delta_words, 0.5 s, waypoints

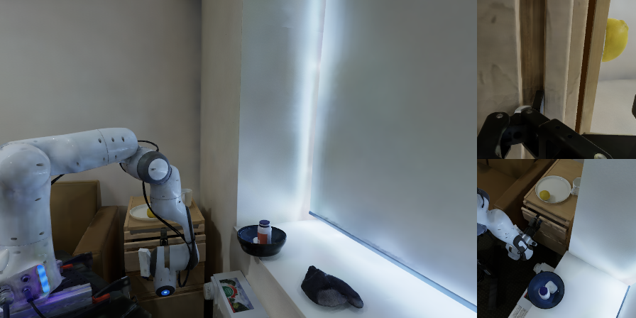R -353 560 1263, -27 -22 94, 7 -98 -21, 89. Camera 715, 0 14 99, 100 -1 0

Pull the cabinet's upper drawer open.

R right 30 up 39 near 98 tipaway 2 ccw 2 tipleft 1
